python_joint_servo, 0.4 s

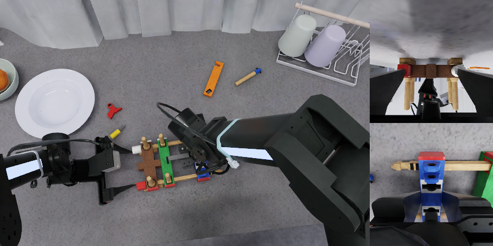R joints 28 125 63 -18 6 33, 337 -92 31, 17 -1 -99, 10 100 1, 32. L joints 1 140 76 -28 60 97, 358 94 31, -9 -86 -51, 99 -10 0, 88. Camera 157 6 756, 36 -11 -92, -29 -96 1
right.servo_j([0.490, 2.175, 1.099, -0.317, 0.105, 0.579])
right.gripper.move(0.032)
left.servo_j([0.011, 2.442, 1.319, -0.497, 1.043, 1.694])
left.gripper.move(0.088)

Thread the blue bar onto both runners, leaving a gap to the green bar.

right.servo_j([0.514, 2.191, 1.130, -0.335, 0.109, 0.603])
right.gripper.move(0.000)
left.gripper.move(0.090)
